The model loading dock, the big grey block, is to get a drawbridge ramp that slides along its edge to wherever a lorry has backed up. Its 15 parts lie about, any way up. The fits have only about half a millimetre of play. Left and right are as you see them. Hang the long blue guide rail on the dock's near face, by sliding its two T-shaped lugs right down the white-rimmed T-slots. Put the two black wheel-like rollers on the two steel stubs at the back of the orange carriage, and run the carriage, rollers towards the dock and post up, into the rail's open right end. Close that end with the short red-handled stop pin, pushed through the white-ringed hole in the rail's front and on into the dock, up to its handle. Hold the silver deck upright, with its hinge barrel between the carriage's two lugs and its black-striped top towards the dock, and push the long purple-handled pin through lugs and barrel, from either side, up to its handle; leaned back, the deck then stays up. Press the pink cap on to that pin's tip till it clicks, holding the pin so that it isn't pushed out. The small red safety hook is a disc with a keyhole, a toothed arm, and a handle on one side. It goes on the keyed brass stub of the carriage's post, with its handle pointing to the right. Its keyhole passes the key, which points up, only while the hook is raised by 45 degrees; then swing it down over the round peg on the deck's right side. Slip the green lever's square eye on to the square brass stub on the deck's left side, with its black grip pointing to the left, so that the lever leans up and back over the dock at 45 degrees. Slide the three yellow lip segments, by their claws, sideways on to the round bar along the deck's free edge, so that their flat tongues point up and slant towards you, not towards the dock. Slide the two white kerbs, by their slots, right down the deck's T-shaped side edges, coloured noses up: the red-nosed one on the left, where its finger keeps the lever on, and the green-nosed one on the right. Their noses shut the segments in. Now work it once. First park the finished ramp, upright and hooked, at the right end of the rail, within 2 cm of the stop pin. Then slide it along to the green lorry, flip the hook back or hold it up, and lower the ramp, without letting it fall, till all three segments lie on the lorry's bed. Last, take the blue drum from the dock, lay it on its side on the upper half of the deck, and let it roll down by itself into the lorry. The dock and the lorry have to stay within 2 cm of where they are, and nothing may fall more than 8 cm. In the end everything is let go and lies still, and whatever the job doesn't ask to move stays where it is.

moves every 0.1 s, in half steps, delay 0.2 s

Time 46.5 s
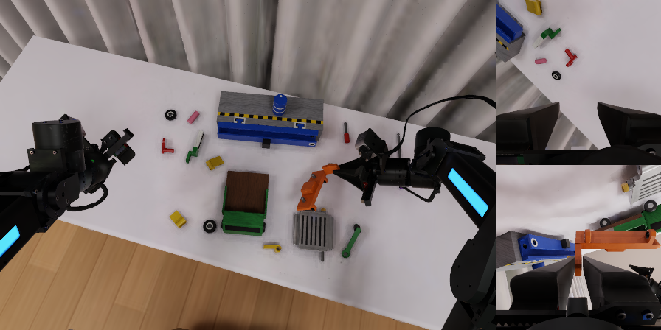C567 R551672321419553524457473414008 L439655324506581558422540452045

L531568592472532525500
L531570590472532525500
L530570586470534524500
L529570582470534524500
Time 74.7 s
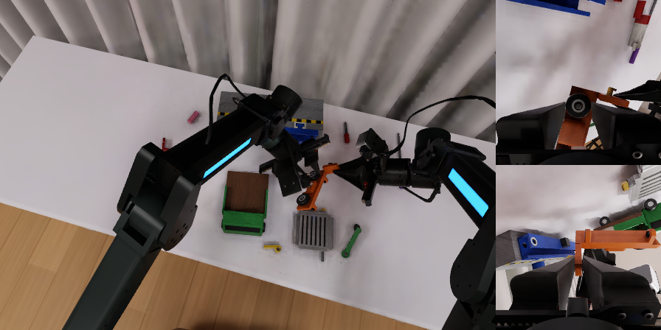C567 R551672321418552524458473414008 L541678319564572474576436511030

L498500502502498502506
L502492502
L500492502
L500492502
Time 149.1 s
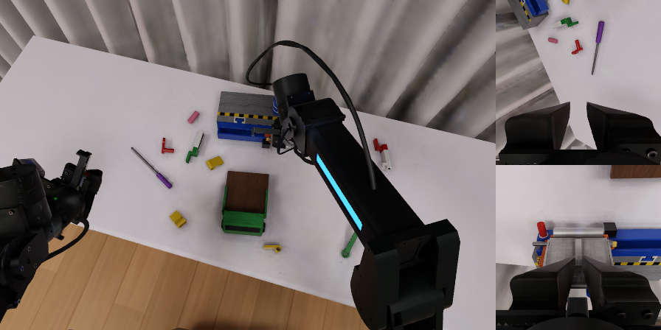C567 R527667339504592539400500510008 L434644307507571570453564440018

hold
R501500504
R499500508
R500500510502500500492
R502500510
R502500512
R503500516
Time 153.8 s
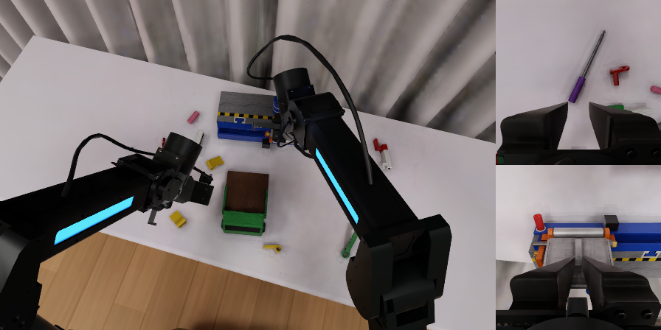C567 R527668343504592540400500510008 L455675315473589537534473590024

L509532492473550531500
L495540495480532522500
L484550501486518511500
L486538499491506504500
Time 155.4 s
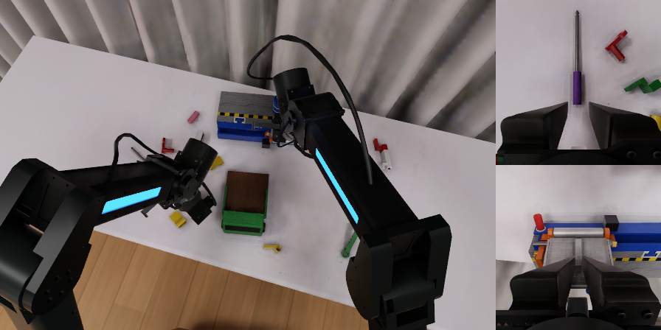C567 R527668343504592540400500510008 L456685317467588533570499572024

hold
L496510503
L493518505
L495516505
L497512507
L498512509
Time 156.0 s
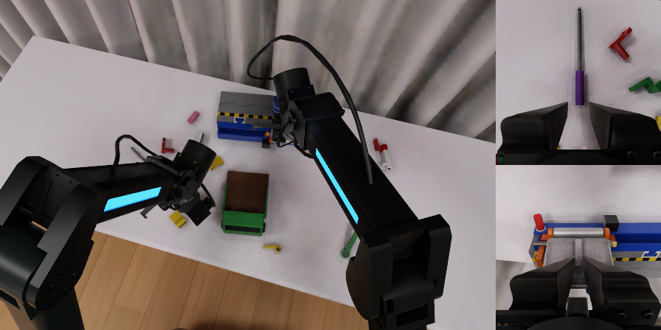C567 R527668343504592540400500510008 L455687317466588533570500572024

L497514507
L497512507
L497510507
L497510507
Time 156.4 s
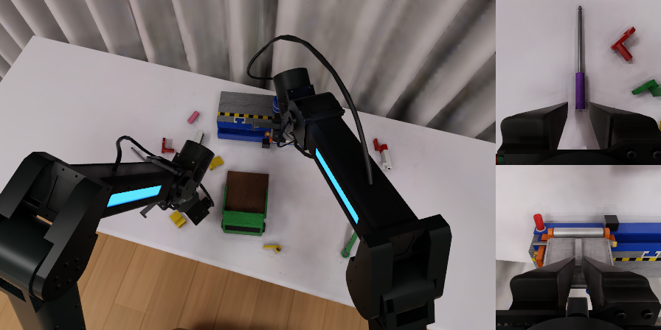C567 R527668343504592540400500510008 L454689317466588533570500572024

L497510505
L499508504500502500476
L501504504500502500476
L500502502500502500488
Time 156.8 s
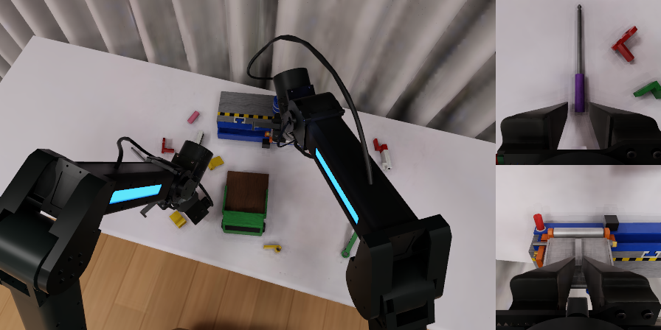C567 R527668343504592540400500510008 L454691318466588533570500571018

L500502502500500500490
L500502502502500500490
L500502502502500500490
hold
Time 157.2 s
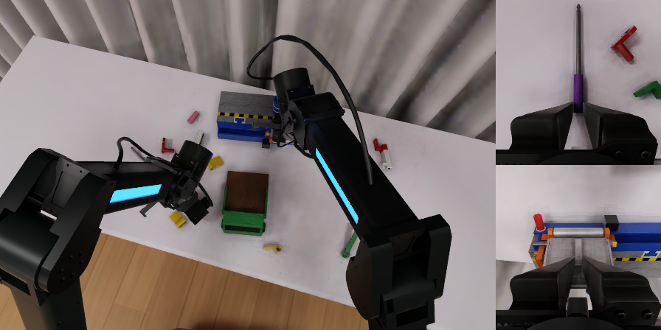C567 R527668343504592540400500510008 L454691318467588533570500571011

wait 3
L502484500
L502468500
L502446502503492493490
L501432508508482488490
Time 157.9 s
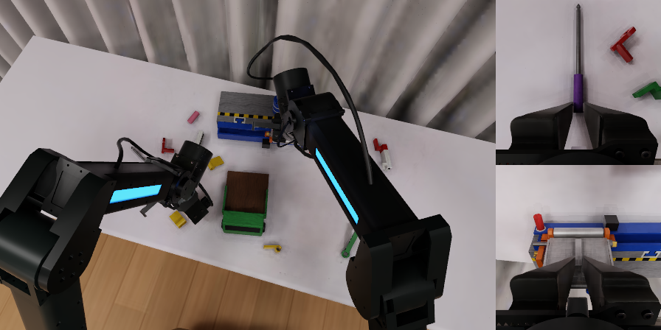C567 R527668343504592540400500510008 L454690318467588533571500571011

L506416511512464477490
L509406515515450469490
L511402516517438460490
L511408514519432458490
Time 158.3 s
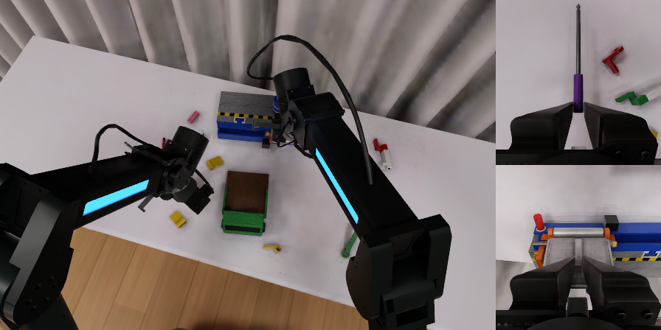C567 R527668343504592540400500510008 L455678320472590534560489579011

L511420514516430456490
L511428516514428455490
L513438516512428453490
L515444517512428453490
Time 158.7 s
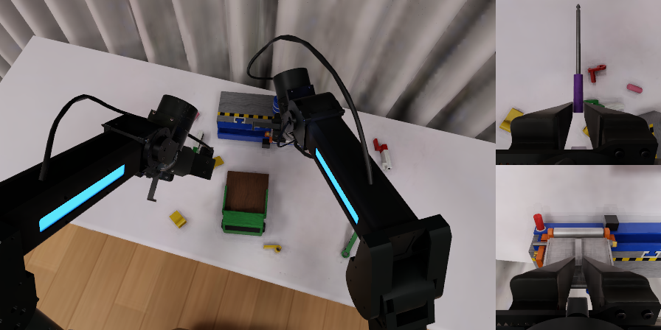C567 R527668343504592540400500510008 L458663324482593533519470594011

L518454519510428453490
L516460521510428453490
L516468521507426452490
L516472521505426452490
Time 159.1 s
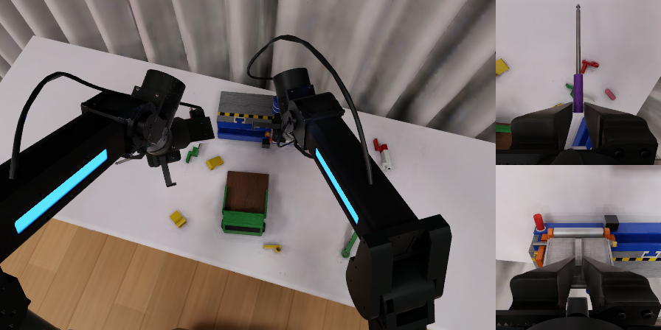C567 R527668343504592540400500510008 L461655327493594533469467589011

L517474523503428451490
L517480525501428451490
L517484527499428451490
L520484529499428451490
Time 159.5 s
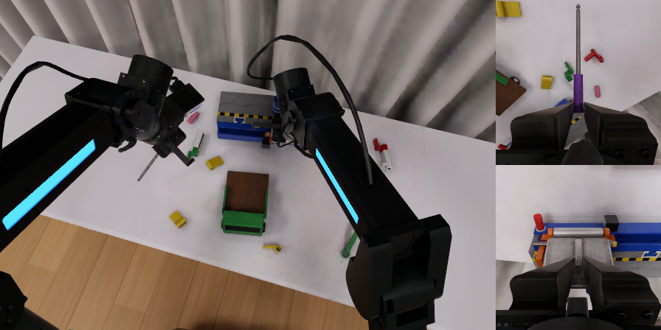C567 R527668343504592540400500510008 L463651330506594534426481565011

L520484529497428450490
L518484531495430450490
L518488531492430449490
L516490534491430449490
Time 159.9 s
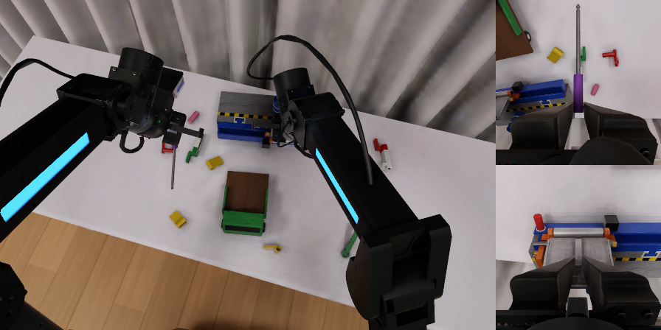C567 R527668343504592540400500510008 L466650334518592535404508527011

L518498533487432450490
L518506531485432450490
L518514529483434450490
L516520532482434448490
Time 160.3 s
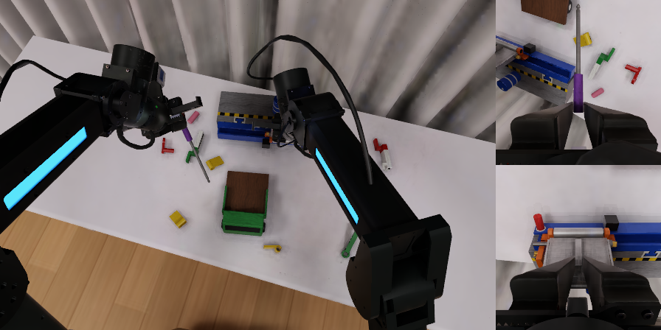C567 R527668343504592540400500510008 L470651338530588536409538484011

L516536532478436449490
L516544534478436447490
L516560534476438447490
L517568536474440450490
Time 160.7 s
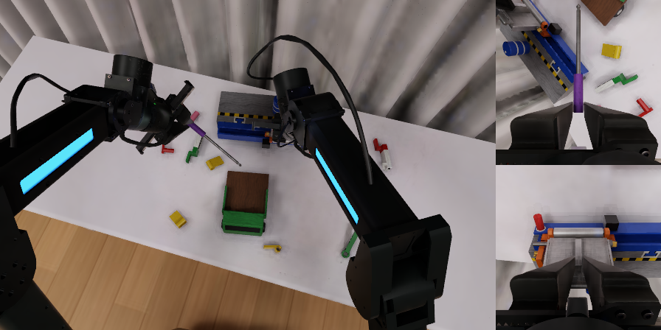C567 R527668343504592540400500510008 L472658342542583538438556445011

L514572534476448456490
L514572530478456459490
L519558523489472474490
L523544516497484486490
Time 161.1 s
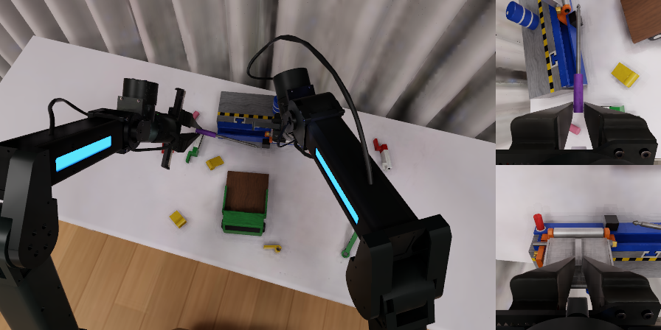C567 R527668343504592540400500510008 L475673346552576539478555420011

L515516514503492495490
L510500510
L500494510
L498494509
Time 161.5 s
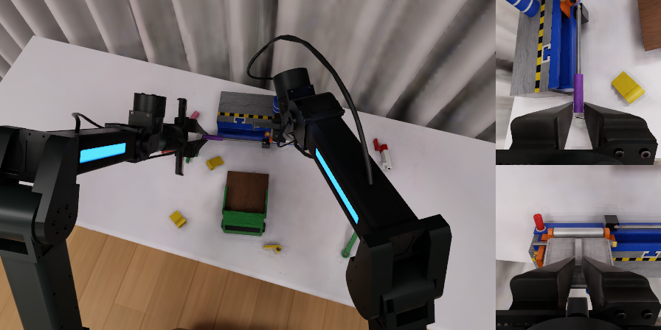C567 R527668343504592540400500510008 L478682347555573540491553415011

L499494508
L498494509
L499496506
L499496506
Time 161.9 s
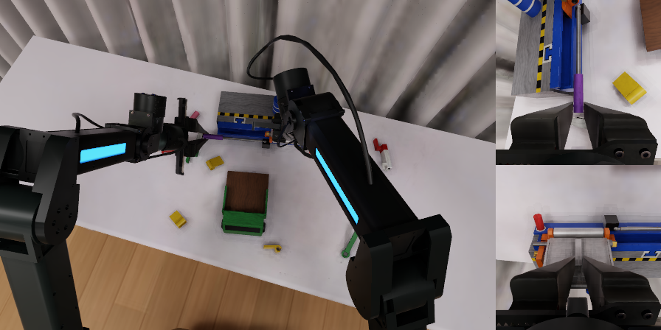C567 R527668343504592540400500510008 L478682348555573541492553416011

L501496504
L500496502
hold
hold
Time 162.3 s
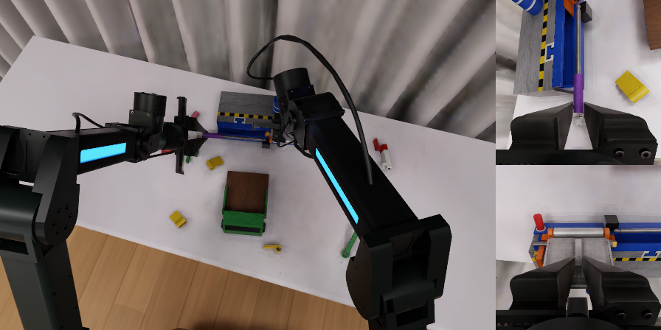C567 R527668343504592540400500510008 L478681348554573542492554416011

L504496501
L508494501
L511492502
L511492502500502498490
L504496501
hold
L501502496
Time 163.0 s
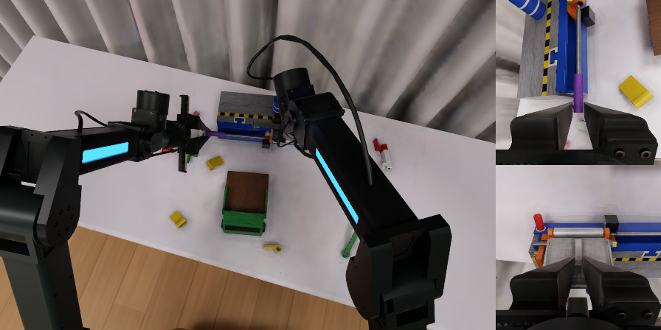C567 R527668343504592540400500510008 L479680349554573542492554416011

L501502496
L501500496
hold
hold
hold
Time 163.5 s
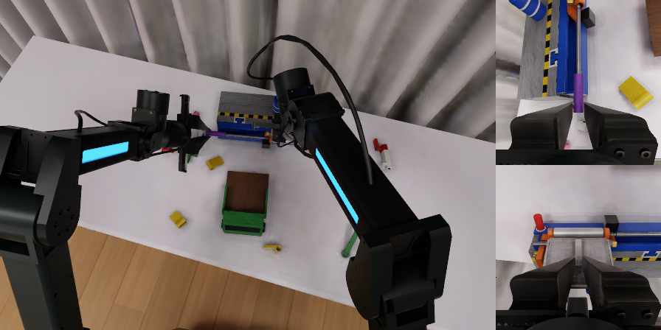C567 R527668343504592540400500510008 L480680349555573541492554416011

hold
L498502500
L498502498
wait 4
L504500499
L506500501
L508500501
L512500500
L514500499
L514500499
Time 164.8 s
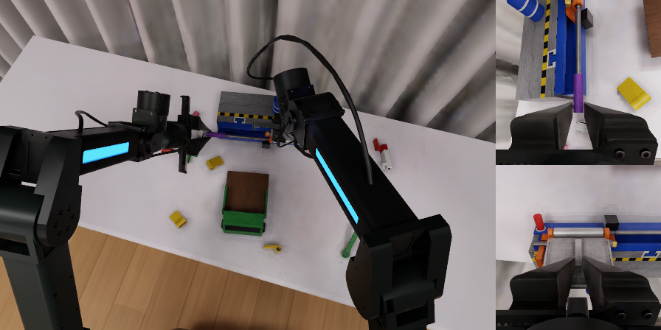C567 R527668343504592540400500510008 L480680348555573541492554416011

L512500498
L510500498
L508500499
L508500499
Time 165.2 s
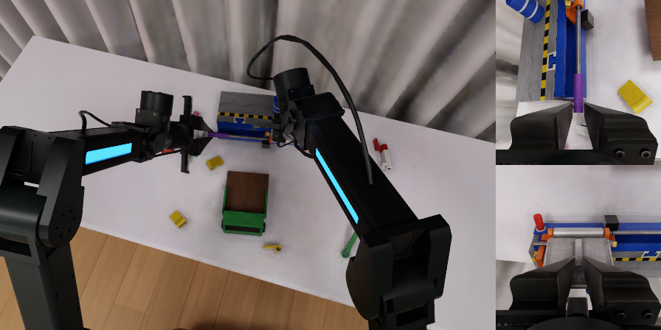C567 R527668343504592540400500510008 L481680348554573542492554416011

L508500499
L506500499
L504500499
L504500499
hold
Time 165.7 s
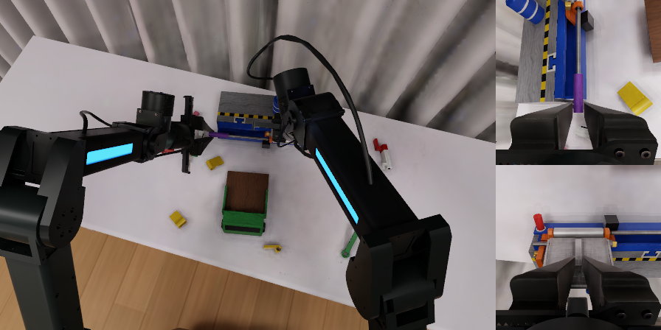C567 R527668343504592540400500510008 L482681348554573542492554416011

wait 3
R500500500500500500514 L504498499
R500500500500500500506 L504498499
L506500499
L504498499
R500498500 L508498499
R500498502 L510498498502502500490
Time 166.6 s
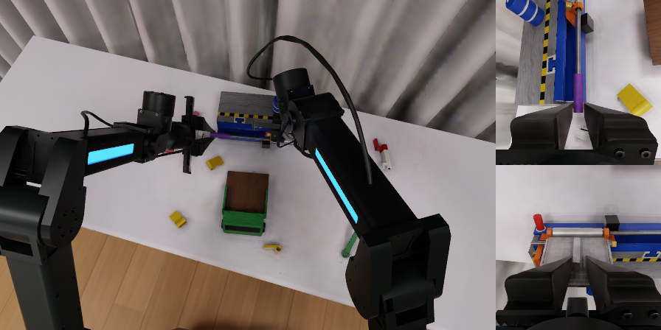C567 R527668343504592540400500510014 L482681348555573541492554416011

L512498498
R500498502 L512498498
L514500497
L516500497
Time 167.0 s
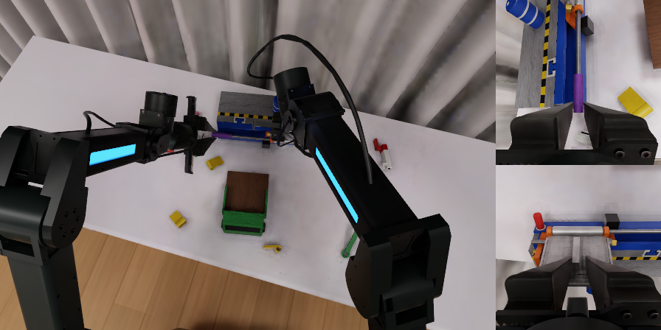C567 R527668343504592540400500510014 L483680348555573541492554416011

R498502500 L516500497
R498500502 L516500499
L516500499
R500500502 L516500499
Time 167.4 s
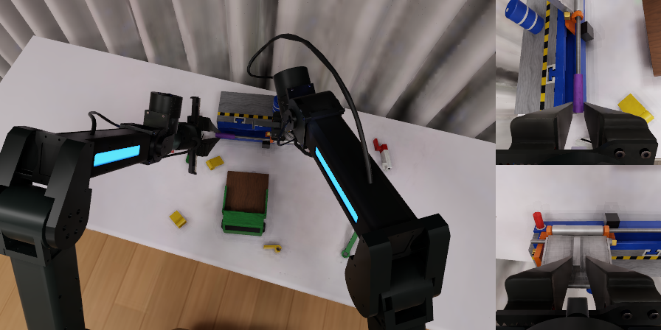C567 R527668344504592540400500510014 L486680348555572541491554416011

L512500500
R500500502 L512500500
R498500502 L514500499
L514500499
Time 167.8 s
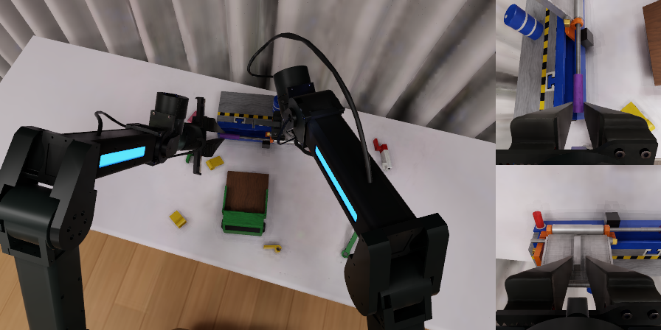C567 R527668344504592540401500510014 L489680347556572541491554416011

L516500499
L516500501
L514500499
L514500499
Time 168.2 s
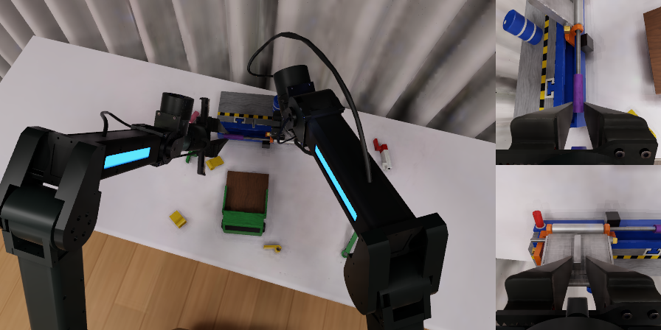C567 R527668344504592540401500510014 L491680347556572541491554416011

R500500498 L514500499
L514500499
R499500496 L514500499
R499498496 L514500501
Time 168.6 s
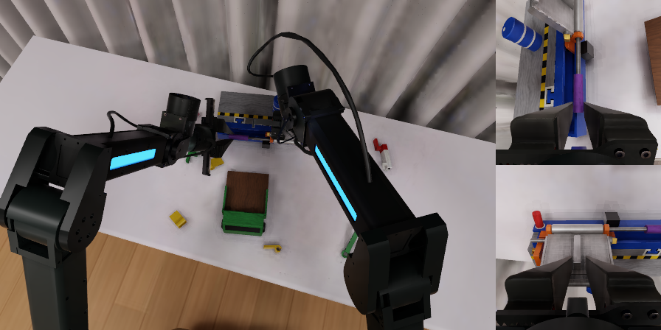C567 R527668344504592539400500510014 L494680347556572541491554416011

R499496496 L514500501
R498492498 L514500499
R498492498 L514500499
R497494496 L514500499
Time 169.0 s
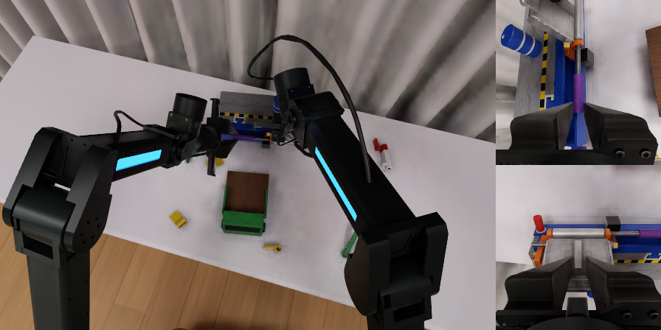C567 R527669343504592539400500510014 L497680346556572541491554416011

R498494498 L516500499
R496494501 L514500499
R498492500 L514500499
R496492501 L514498499
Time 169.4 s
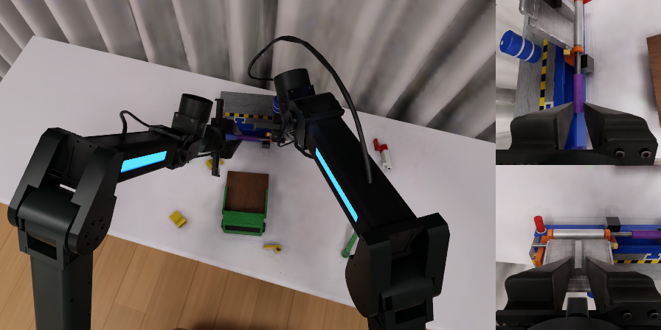C567 R527669343504592539400500510014 L499680346556572541491554416011

R498494500 L516498499
L512498500
L512500500
L514500499
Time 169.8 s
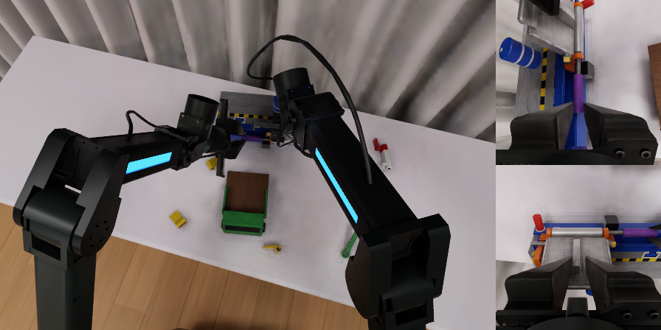C567 R527668343504592540400500510014 L502680346555573541491554416011

L516498499500500500490
L516498499
L516498499
L518498499
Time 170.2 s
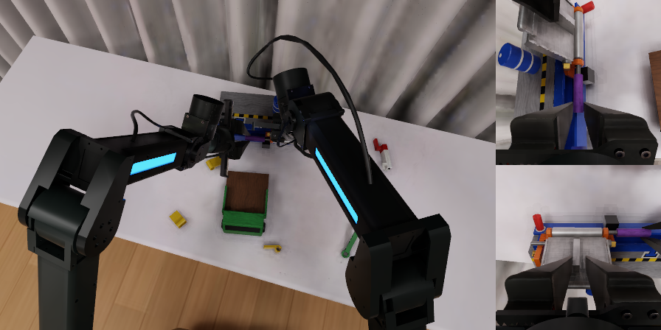C567 R527668343504592540400500510014 L504680346555573541491554416011

L518496499502502500490
L518496497
L516496497
L518496497
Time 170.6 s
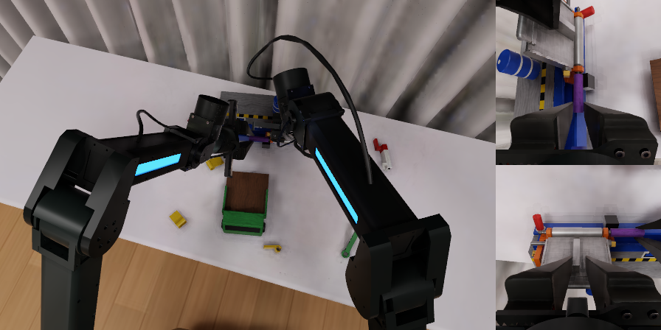C567 R527668343504592540400500510014 L506680345555573541491554416011

L514498497
L512496498
L506498501
L502500502500498500490
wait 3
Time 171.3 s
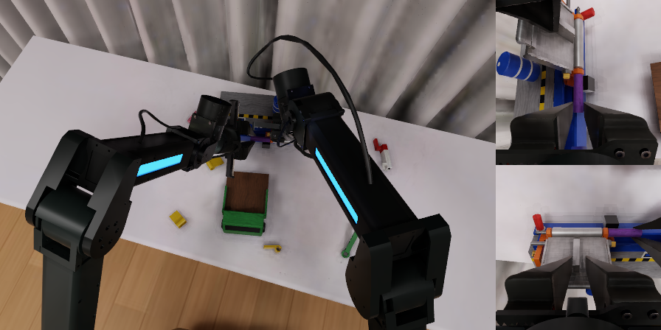C567 R527668343504592540400500510014 L507680345555573541491554416011

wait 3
L502500502502500502514
L502500502502500502511
L500500502502500502509
L485506505
L482508503
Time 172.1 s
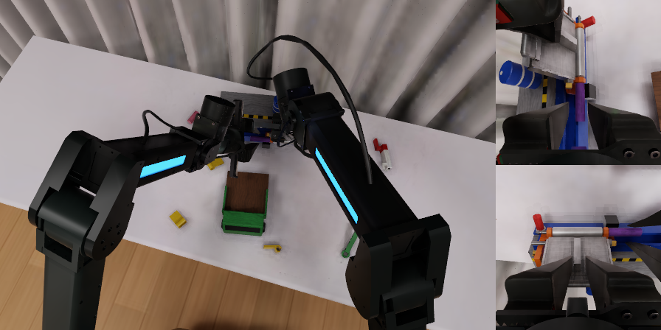C567 R527668343504592540400500510014 L510679345557571541491555417021

L486508503
L492506499
L496504499
L498504498
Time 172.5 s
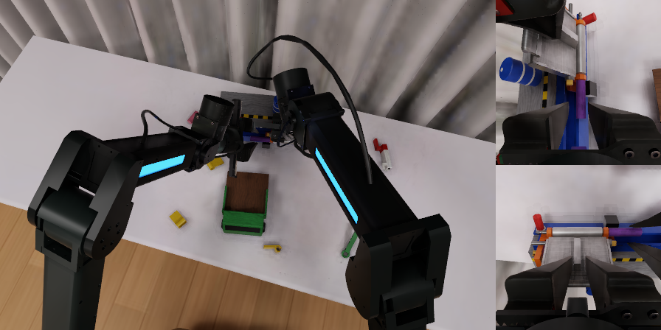C567 R527668343504592540400500510014 L508680346556572541491555417021

hold
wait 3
R499486494
R498474488
R502462479
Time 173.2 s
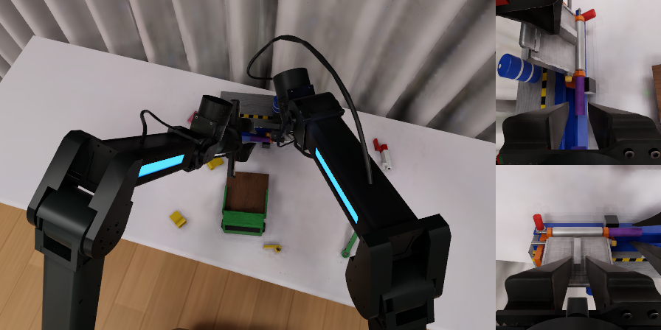C567 R527668343504592540400500510014 L508680346555573541491554416021

R505462473
R525472459503506504500 L491488494
R543482449505510505500 L483476487
R564482441510514508500 L475458495505508505505
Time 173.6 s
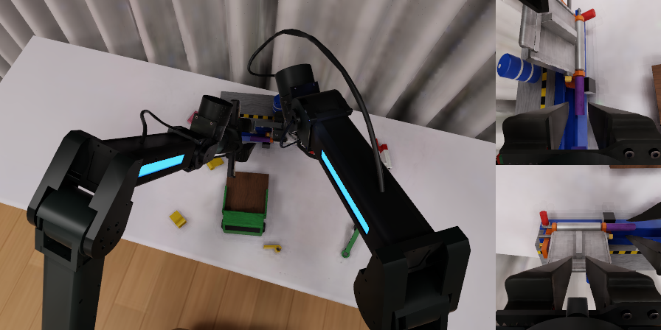C567 R528661339504591540400500509014 L507680345555573541491554416021

R572478438514516512500 L472450505512516512505
R573474432516516511500 L464450515519528527500
R573474432518516511500 L461448521525538536500
R573474432518516509500 L452456527528548544500
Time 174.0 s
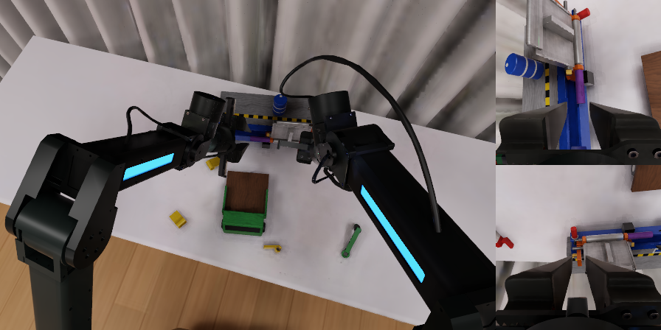C567 R540658325504590544402496518014 L503675344553575540483556419026

R575474431518516509500 L446468528528554550500
R575474431520514507500 L446480528526558552500
R574474429520512507500 L444492529524560551500
R574474429519512505500 L444504525519562549500
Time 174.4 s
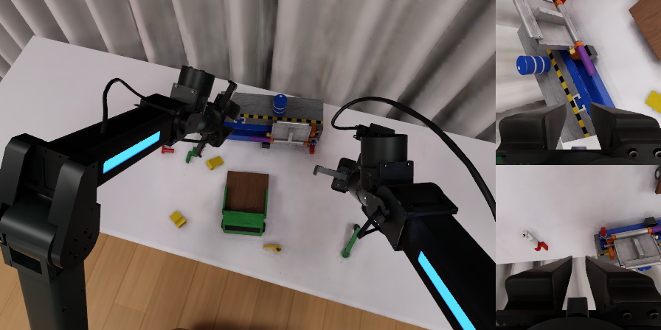C567 R555653310506585553405489528014 L495667350545581539446559440026

R574472429519512503500 L444506527517564550500
R572474430516512501500 L446506528517566548500
R570474430516510499500 L446510526515568546500
R562478438516508499500 L446516526510568545500
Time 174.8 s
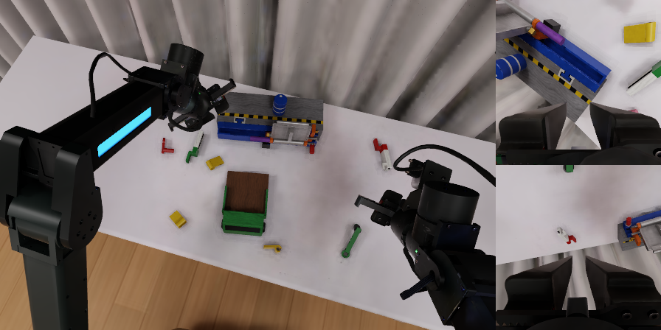C567 R570649295510579561408484536014 L485667356533588535414543474026

R553480445514506497500 L448522526508570543500
R541484460512504498500 L450532526505570540500
R533486468510502498500 L449540524503570538500
R515492483 L455548523500564533500
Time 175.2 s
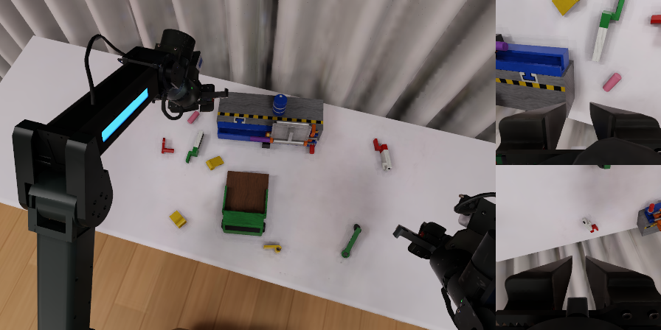C567 R583645283517573566411482542014 L476671361523593529403519516026

R503494495 L461554519499556527500
R496496503 L480552514499536514500
R496496503 L496548511499518506500
R496496503 L508524509500506500500
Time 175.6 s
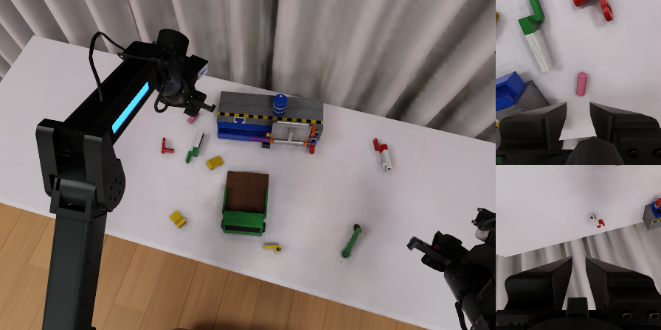C567 R586644280518571568412481543014 L467681366513596523413501549026

R496496503 L507506507
L507494505
L505496503
L505496503
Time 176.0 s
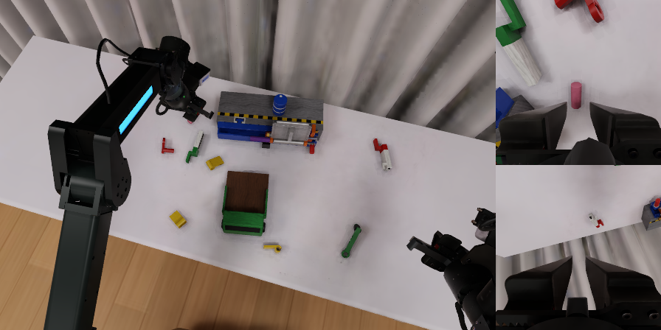C567 R586644280517571569411481542014 L466686366512597521416499554026

L505496503
L504496501
L504498501
L504498501
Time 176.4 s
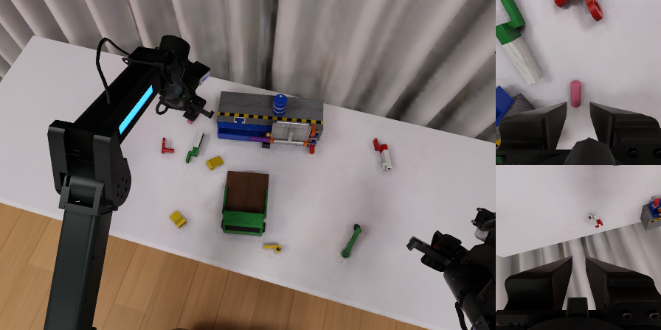C567 R586644280517571569411480542014 L466686367512597521416499554026

hold
hold
hold
L504512499
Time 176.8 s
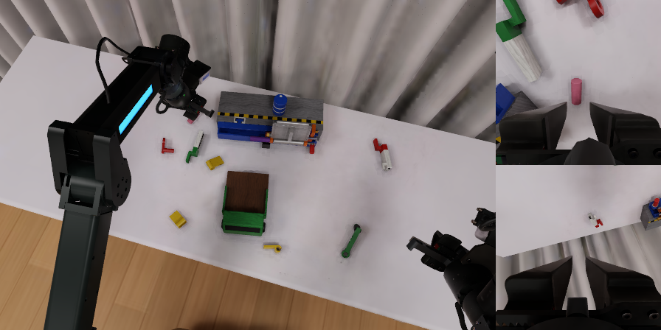C567 R586644280517571569411480542014 L467685367513597522416499554026

L504520501
L505520503
L503514508
L504510509
L503510508
